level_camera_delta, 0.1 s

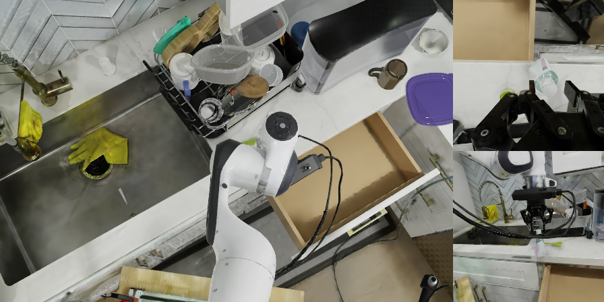R 108 1319 303, -1 100 0, -86 -1 -51, 50. Camera 1692, 0 97 25, 100 0 0

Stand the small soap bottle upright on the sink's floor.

R500500500500500500496
